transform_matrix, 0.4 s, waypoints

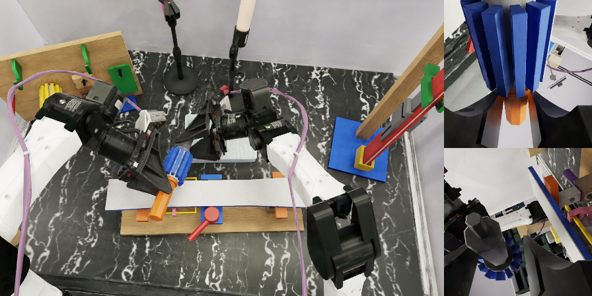R 365 62 211, -15 97 -21, -28 -25 -93, 48. L 251 84 249, -19 -85 -48, 9 -51 86, 26. Camera 57 -41 893, 41 3 -91, 10 -100 1
right matrix: 0.948 -0.280 -0.154 0.365 0.084 -0.248 0.965 0.062 -0.308 -0.928 -0.211 0.211; gripper: 0.048
left matrix: 0.977 0.089 -0.194 0.251 -0.123 -0.507 -0.853 0.084 -0.175 0.857 -0.484 0.249; gripper: 0.026

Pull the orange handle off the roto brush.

right matrix: 0.949 -0.275 -0.152 0.366 0.084 -0.245 0.966 0.061 -0.303 -0.930 -0.209 0.213
left matrix: 0.977 0.089 -0.194 0.251 -0.123 -0.509 -0.852 0.084 -0.174 0.856 -0.487 0.249; gripper: 0.000
